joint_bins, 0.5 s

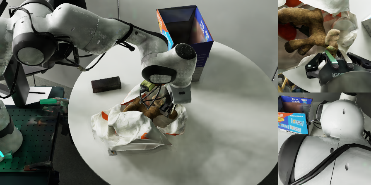R joints 2 31 4 -97 3 125 40, 651 85 73, -6 7 -100, 59 80 2, 39. Camera 548 -777 1179, -1 65 -76, 100 3 1

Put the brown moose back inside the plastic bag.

128 128 128 127 128 129 128 0
